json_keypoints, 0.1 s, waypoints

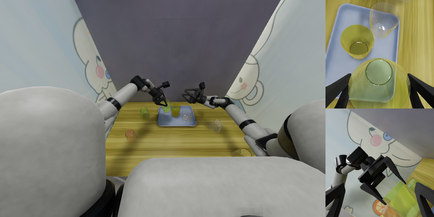R 579 -83 239, 31 92 22, 57 0 -82, 88. L 557 48 183, -8 -66 -75, -98 -10 19, 71. Base. Camera 67 57 626, 70 1 -72, -1 -100 -2
{"right": {"points": [541.2, -193.5, 212.7, 548.0, -82.8, 283.7, 609.7, -82.5, 194.6]}, "left": {"points": [565.7, 126.9, 273.0, 512.3, 43.4, 191.7, 600.8, 52.6, 174.5]}, "base": [0.0, 0.0, 0.000]}

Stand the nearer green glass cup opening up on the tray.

{"right": {"points": [541.6, -193.2, 212.0, 547.3, -82.7, 283.9, 610.6, -82.2, 194.4]}, "left": {"points": [563.0, 117.4, 273.7, 529.9, 45.1, 180.5, 578.9, 48.2, 173.9]}}
